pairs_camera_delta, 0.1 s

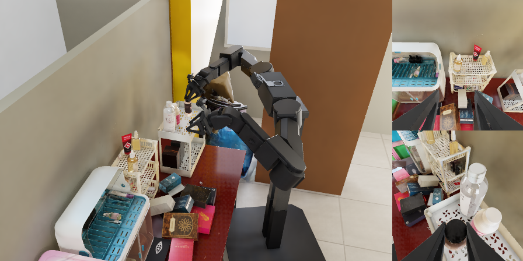R -47 -178 2007, -60 79 -14, -69 -42 60, 26. L -23 -18 1486, -88 23 42, 24 -55 80, 46. Camera 1459, 0 -83 -56

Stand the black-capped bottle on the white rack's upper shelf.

R: position x=-5 y=-14 z=+28 rotation rx=-0.1 ry=+1.3 rz=+1.1 grip=-11 | L: position x=+0 y=+0 z=+0 rotation rx=+0.0 ry=+0.0 rz=+0.0 grip=+1
